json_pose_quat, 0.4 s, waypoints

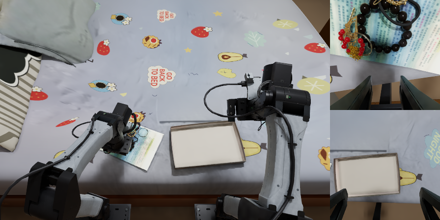R 276 -270 314, 47 0 -88, 3 -100 1, 98. L 227 176 99, 4 8 -100, -18 -98 -8, 39. Camera -83 -9 869, 55 0 -84, 0 -100 0
{"right": {"position": [0.276, -0.270, 0.314], "rotation": [0.001, 0.970, 0.013, 0.244], "gripper": 0.098}, "left": {"position": [0.227, 0.176, 0.099], "rotation": [0.040, -0.995, 0.093, -0.014], "gripper": 0.039}}

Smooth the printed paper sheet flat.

{"left": {"position": [0.234, 0.189, 0.197], "rotation": [-0.039, -0.959, 0.193, -0.204], "gripper": 0.040}}
